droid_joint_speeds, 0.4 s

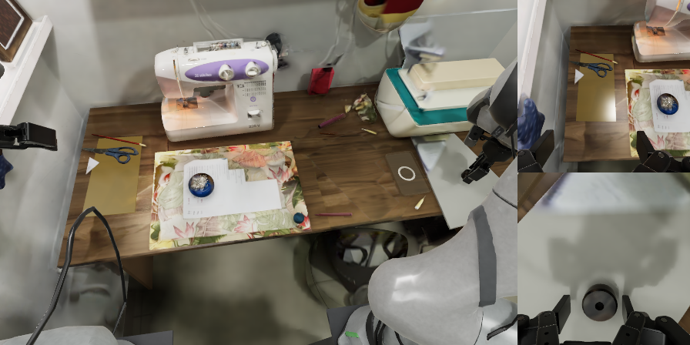R joints -32 34 -17 -111 15 142 -101, 410 -764 30, -1 1 -100, 68 -73 -1, 61. L joints 4 -63 6 -161 0 126 8, 352 354 392, 48 -2 -88, -2 -100 1, 88. Camera -18 6 817, 54 -9 -84, -13 -99 3

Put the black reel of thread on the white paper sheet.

[0.00, 0.00, 0.00, 0.00, 0.00, 0.00, 0.00, 0.32, 0.00, 0.00, 0.00, 0.00, 0.00, 0.00, 0.00, 0.00]
